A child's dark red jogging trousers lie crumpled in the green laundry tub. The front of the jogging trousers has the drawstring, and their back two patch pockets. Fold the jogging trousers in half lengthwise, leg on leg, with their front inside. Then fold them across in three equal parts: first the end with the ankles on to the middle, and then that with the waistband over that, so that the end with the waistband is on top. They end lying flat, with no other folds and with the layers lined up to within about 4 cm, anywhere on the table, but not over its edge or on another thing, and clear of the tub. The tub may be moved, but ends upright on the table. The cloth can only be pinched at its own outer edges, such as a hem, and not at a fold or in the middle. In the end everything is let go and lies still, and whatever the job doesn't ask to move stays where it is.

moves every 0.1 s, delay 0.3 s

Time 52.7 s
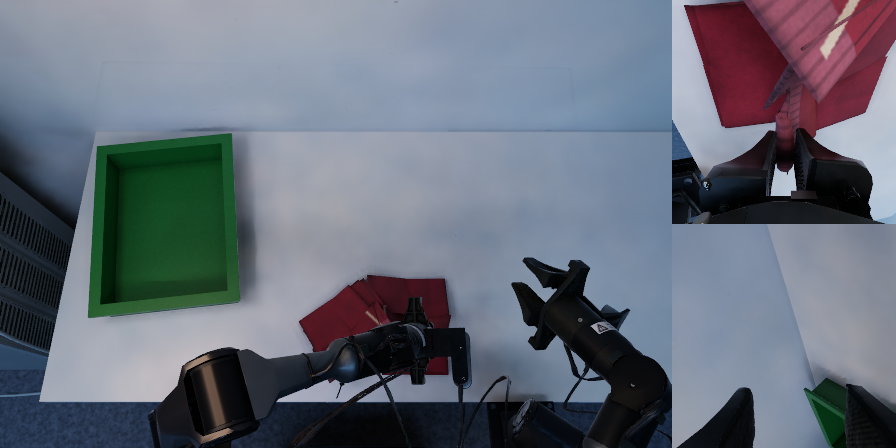C569 R567697304465556575475572435037 L540746286536591522497478597012

L499501500500500500523
L499501500500500500523
L500500500500500500516
L508487503502501495500
L512482505503501493500
L511483505503501494500
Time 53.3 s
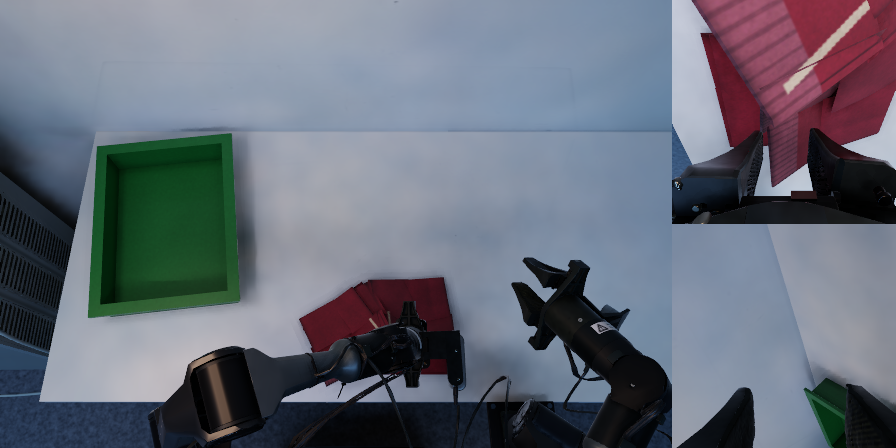C569 R567697304465556575475572435037 L536751285530593519497481598032

L510485504503501495500
L505484502502501497500
L499483500
R495502497500495495500 L489476500500500501523
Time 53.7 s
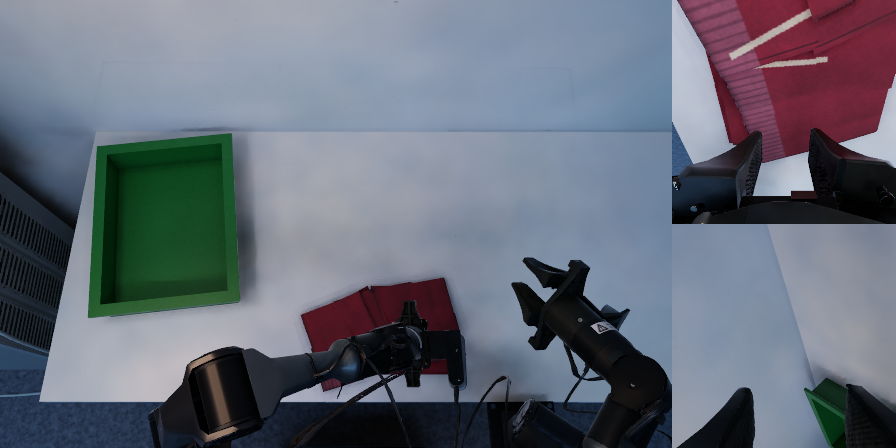C569 R567697304465556575475572435037 L537749285532592520497480598033

R491505494499490491500 L479470501500500504523
R482511486500476481500 L465472505499500508511
R476515480501466472500 L455476508498500510500
R472517474503455466500 L447483509497501512500
